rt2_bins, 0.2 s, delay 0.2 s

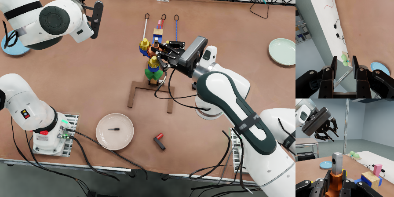R 212 19 479, 54 83 -13, 84 -54 3, 25. L 350 321 502, 75 13 -65, -66 23 -72, 32. Camera -283 21 1153, 39 2 -92, 8 -100 1

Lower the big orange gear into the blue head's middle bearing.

0 127 127 129 128 128 128 139 114 143 108 131 153 145 163
